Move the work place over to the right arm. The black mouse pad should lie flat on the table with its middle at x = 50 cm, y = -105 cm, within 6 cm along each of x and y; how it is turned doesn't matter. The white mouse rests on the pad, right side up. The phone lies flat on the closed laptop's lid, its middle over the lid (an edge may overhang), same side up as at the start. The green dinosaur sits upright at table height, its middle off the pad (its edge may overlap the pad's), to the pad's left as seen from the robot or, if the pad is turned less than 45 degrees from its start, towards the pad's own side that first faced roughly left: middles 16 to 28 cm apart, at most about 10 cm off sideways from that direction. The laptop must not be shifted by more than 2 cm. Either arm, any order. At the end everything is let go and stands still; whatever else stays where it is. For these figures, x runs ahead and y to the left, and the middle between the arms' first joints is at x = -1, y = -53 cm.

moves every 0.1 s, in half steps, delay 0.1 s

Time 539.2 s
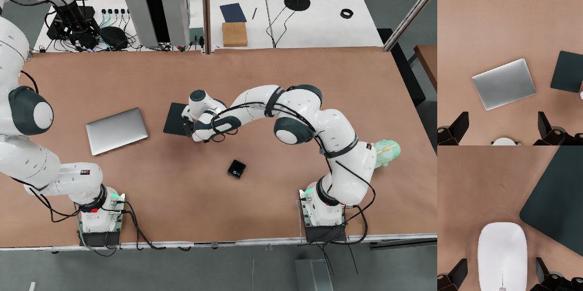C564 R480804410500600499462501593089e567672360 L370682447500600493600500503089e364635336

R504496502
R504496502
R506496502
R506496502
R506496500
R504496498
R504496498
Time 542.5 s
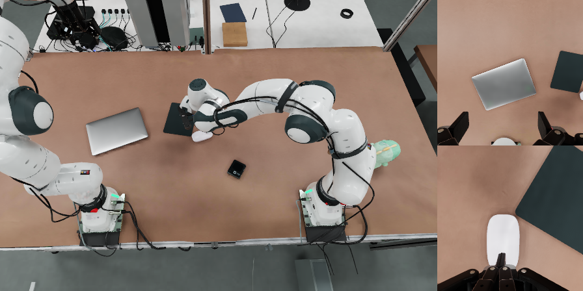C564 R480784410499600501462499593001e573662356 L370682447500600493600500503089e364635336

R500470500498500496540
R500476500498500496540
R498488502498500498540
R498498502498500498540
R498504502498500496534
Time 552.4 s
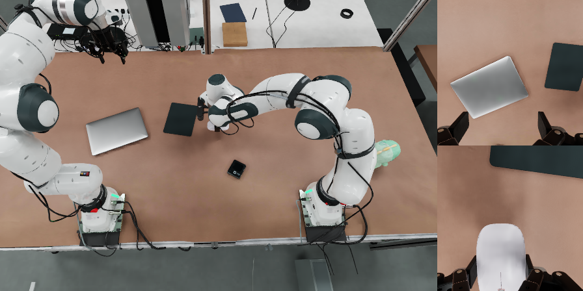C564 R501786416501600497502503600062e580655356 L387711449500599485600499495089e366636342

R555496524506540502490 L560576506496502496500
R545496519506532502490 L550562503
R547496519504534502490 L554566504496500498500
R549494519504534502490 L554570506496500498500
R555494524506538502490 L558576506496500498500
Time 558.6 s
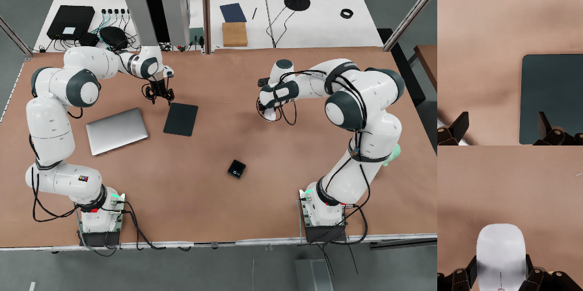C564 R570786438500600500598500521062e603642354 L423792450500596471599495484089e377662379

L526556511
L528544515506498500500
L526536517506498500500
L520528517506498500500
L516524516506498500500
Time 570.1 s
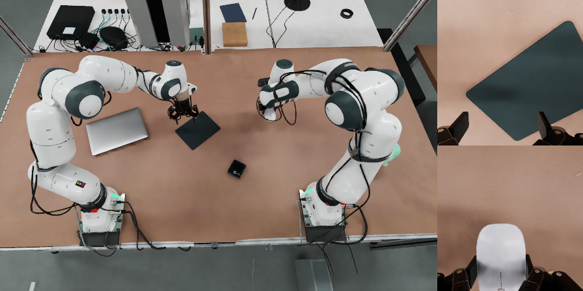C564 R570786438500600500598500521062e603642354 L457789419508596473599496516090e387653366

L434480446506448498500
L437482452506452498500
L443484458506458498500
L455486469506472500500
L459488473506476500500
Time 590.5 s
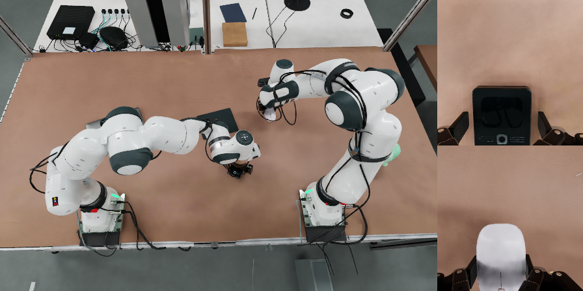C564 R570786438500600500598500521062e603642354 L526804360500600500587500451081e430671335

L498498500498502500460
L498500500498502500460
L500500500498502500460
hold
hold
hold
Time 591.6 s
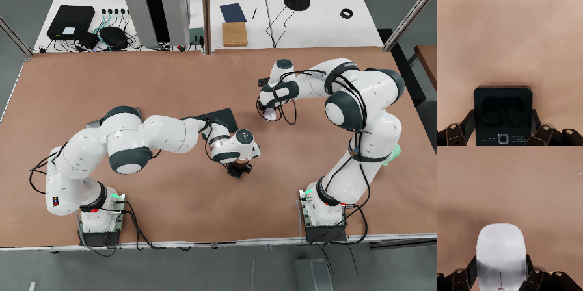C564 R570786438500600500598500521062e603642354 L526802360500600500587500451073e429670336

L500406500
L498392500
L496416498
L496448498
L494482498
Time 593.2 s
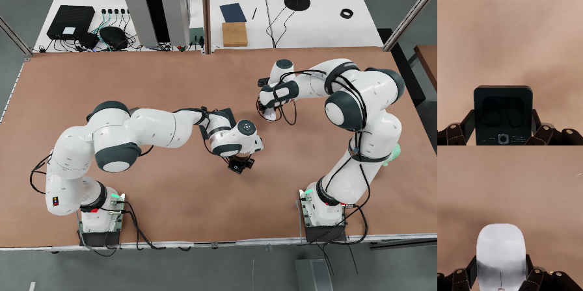C564 R570786438500600500598500521062e603642354 L526785360500600500587500451073e424662335

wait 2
L494500510500498500490e496496502
L473496545500490500490e486488514
L439490594500480500490e467476531
L394482653500468500490e443458550
L340472699500456500490e414440562
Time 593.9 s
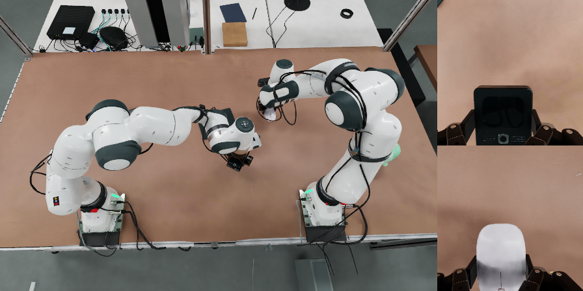C564 R570786438500600500598500521062e603642354 L523786367500600500589500454073e422661337

L364470654500464500490e425446546
L325464659500460500490e405434541
L287462656500452500490e387428533
L331470607500464500490e407442517
L280470620500454500490e388436515
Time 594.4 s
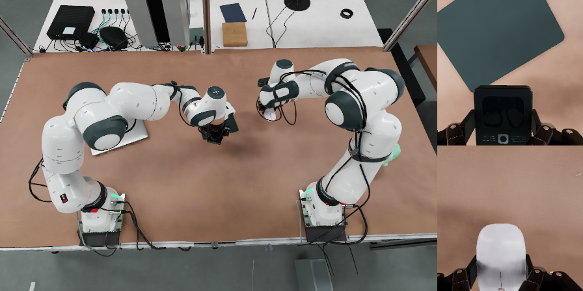C564 R570786438500600500598500521062e603642354 L490784405500600499598500482073e407653348

L237470616500446500490e372432502
L292474580500456500490e396444495
L250474573502448498490e381440481
L222476550502444498490e375440460
L289480524502456498490e403452461
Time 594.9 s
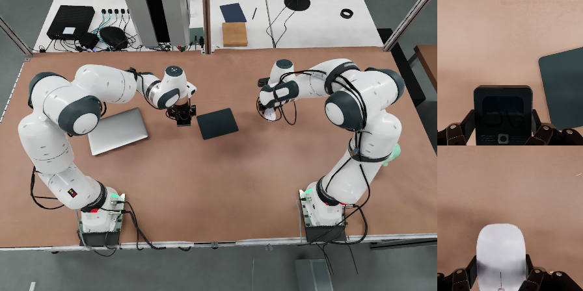C564 R570786438500600500598500521062e603642354 L447782426500600499599500512073e388644351

L260480505502450500490e398452445
L252482481502446500490e402454427
L235486460502440500490e402456413
L303486458502454500490e428466424
L320486443504456500490e440470414
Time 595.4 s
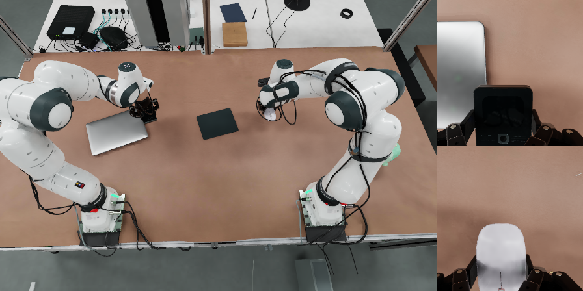C564 R570786438500600500598500521062e603642354 L404782427500600498591501542073e373638345

L348486432504460500490e454476413
L358490428504460500490e462480413
L376492432504464500490e470484421
L411490447504472500490e480488433
L455486469504482500490e489492452
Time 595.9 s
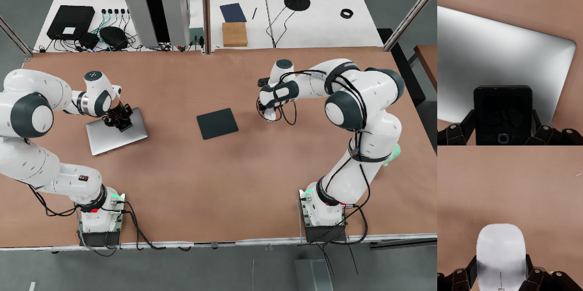C564 R570786438500600500598500521062e603642354 L375783416500600498579501562073e365635335

L484484488504490500490
L498484498502494500490
L502484502
L502486502
L502486502
L502486502
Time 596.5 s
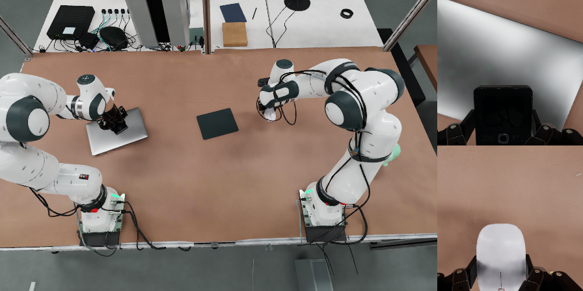C564 R570786438500600500598500521062e603642354 L371783413500600499576500565073e364634331

L502488500
L502492498
L500496494
L500500494
L500502494
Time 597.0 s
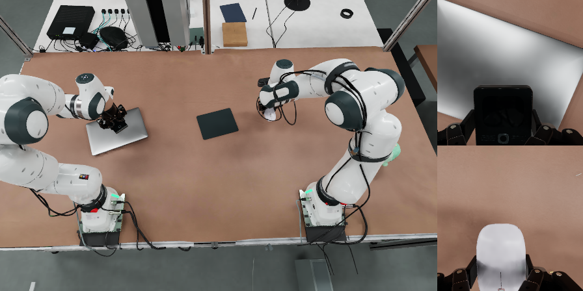C564 R570786438500600500598500521062e603642354 L371781414500600500575500567073e364634329

L500502496
hold
hold
hold
L502532500
L502562500
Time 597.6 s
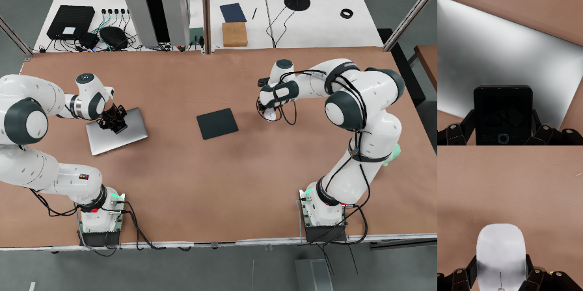C564 R570786438500600500598500521062e603642354 L371781413500600499575500567073e364634330

L502562502
L502574508
L502578512
L502574516
L502570514
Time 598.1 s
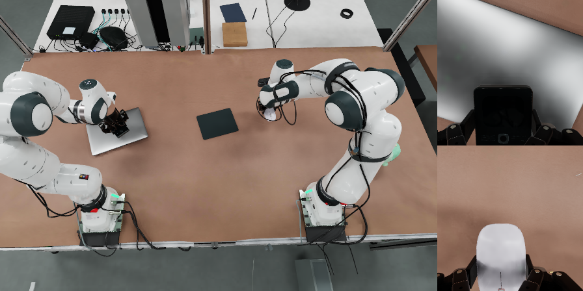C564 R570786438500600500598500521062e603642354 L371789411500600499575500566073e364635336

L502560516
L501550518
L501536520
L501526522
L501518522
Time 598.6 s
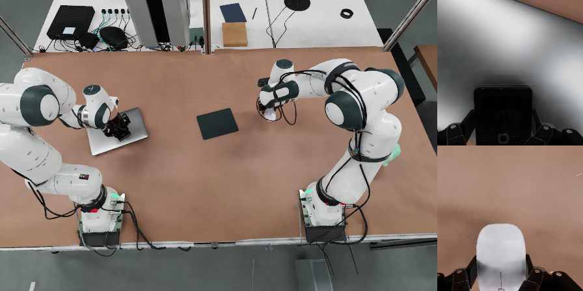C564 R570786438500600500598500521062e603642354 L371797411500600498575501566073e365637344

L501516522
L501516520
L499516520
L500516516502500500517
L500514512502500500517
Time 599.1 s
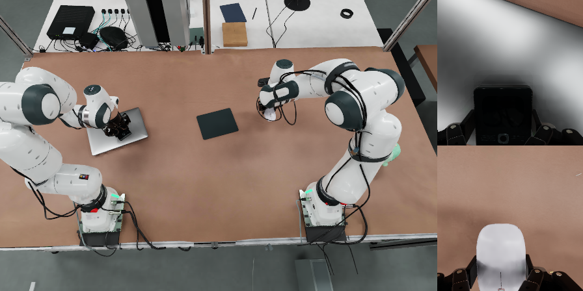C564 R570786438500600500598500521062e603642354 L371797412500600500575500566073e365638346

L500510506500500500517
L498504502500500500514
hold
L498498496
L498498496
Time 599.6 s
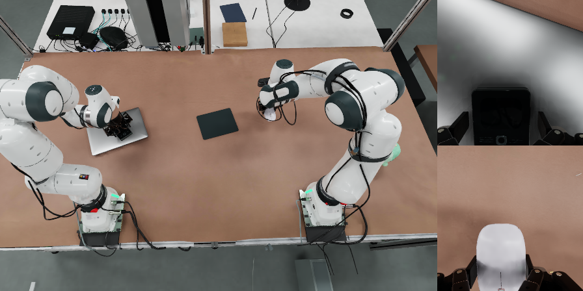C564 R570786438500600500598500521062e603642354 L371799414500600500575500566089e365639348

L498498496
L498498496
L498498496
L498498496
L498480496
L498464496
L498434494
L498408492
L498378492
L498356492
L498342490
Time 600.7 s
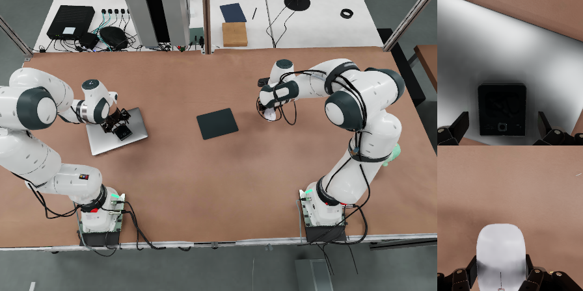C564 R570786438500600500598500521062e603642354 L371789415500600500575500566089e364636339

L498336490
L500378490
L500424490
L500468492
L500494490
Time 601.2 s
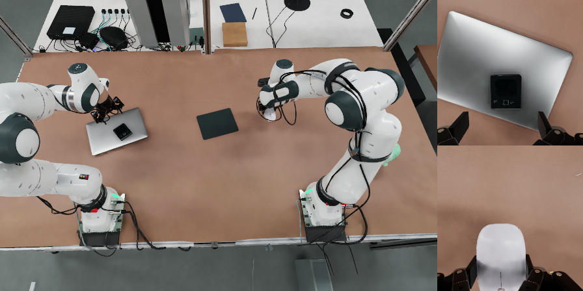C564 R570786438500600500598500521062e603642354 L371766415500600502575498567089e362633316

L500504490
L500504490
L500502494
hold
hold
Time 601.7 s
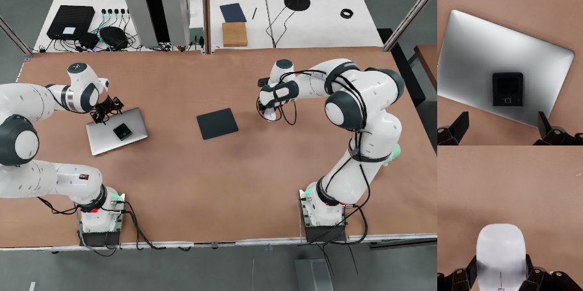C564 R570786438500600500598500521062e603642354 L371766413500600500575500567089e362633315

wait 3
R470500497
R440500496500496500490
R412502495
R396504497
R394508497498500498490
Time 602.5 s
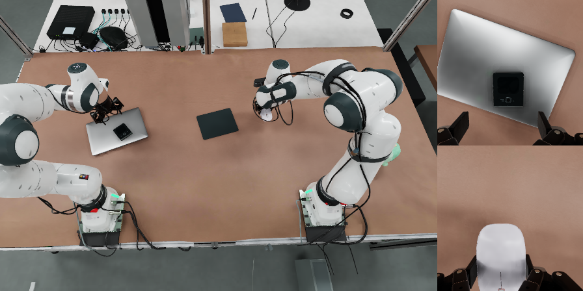C564 R561785437498600501597501525062e600643354 L371766413500600500575500567089e362633315

R398510499
R400510501496500496490
R400510501
R400510501
R398508501498502496490
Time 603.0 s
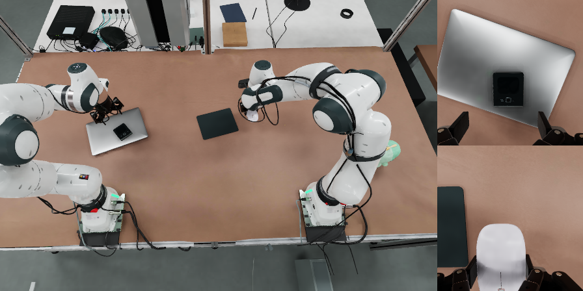C564 R544785436498600501596502528062e593647355 L371766413500600500575500567089e362633315

R398508501
R404508501
R428508502498504496490
R440508502
R450508503
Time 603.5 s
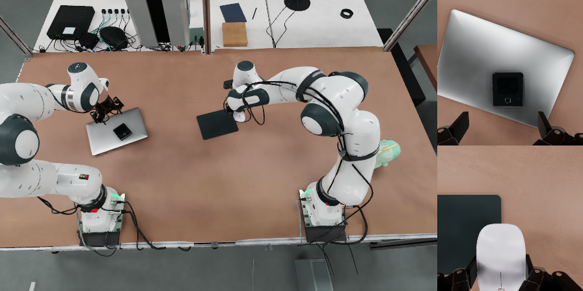C564 R527785435499600501595501531062e586651356 L371766413500600500575500567089e362633315

R454506503498504498490
R458504501
R464504501498506498490
R470504499498506496490
R472504499496506496490
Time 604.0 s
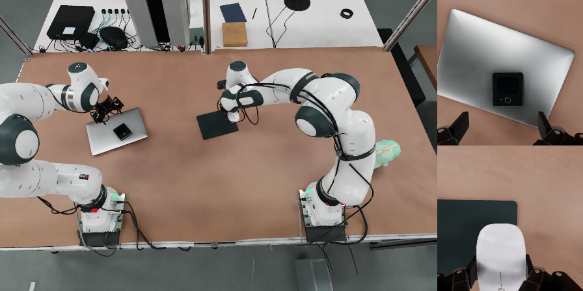C564 R519786436498600501595501532062e582654357 L371766413500600500575500567089e362633315

R474504499496506496490
R474504499498506496490
R476504499498506498490
R482504499498506498490
R488504498498508496490
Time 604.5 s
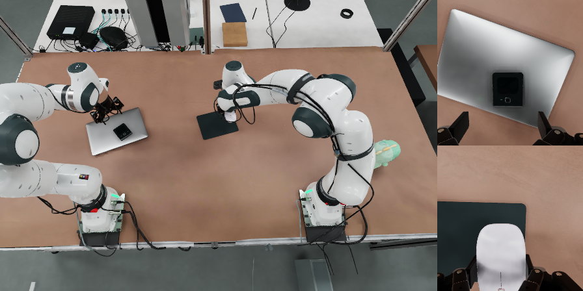C564 R516786436498600501594501533062e580656357 L371766413500600500575500567089e362633315

R494504500498508496490
R496504500498508496490
R498504500498508496490
R498504500498508496490
R498502500498506498490
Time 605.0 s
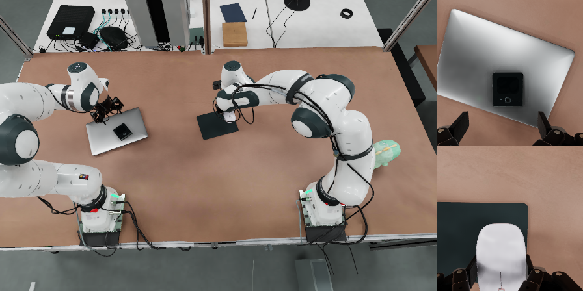C564 R515786435499600500595501531062e580656357 L371766413500600500575500567089e362633315

hold
hold
hold
hold
hold
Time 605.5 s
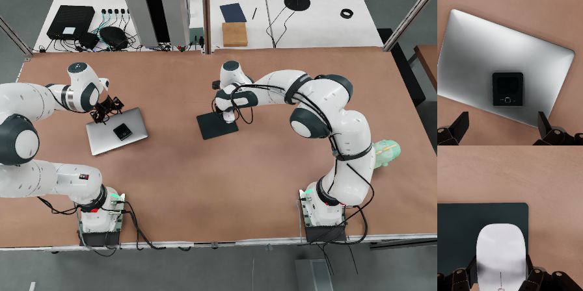C564 R514786435500600499596501529062e579657358 L371766413500600500575500566089e362633315

hold
R496528500
R490556498
R488572500
R486578504502502500490
R486570508
R488556510
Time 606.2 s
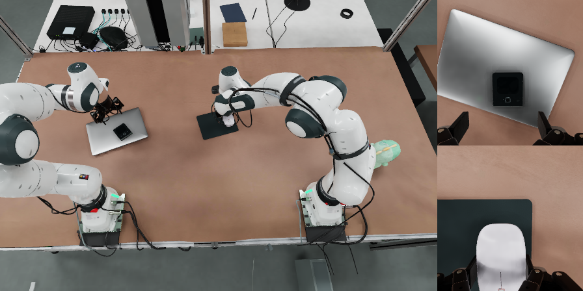C564 R514795434502600499596499530062e576661360 L371766413500600500575500566089e362633315

R488540508
R490530508502502506490
R490516506502502506490
R490508506502500506490
R490502504
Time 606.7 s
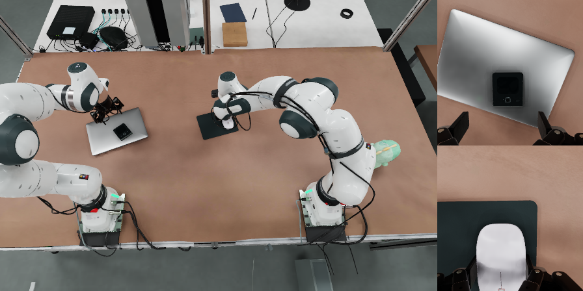C564 R514802434502600499596498529062e573665362 L371766413500600500575500566089e362633315

R492502504
R492504504
R492504504
R494504502502500504527
R498504500500498502527
R500502500500498502527
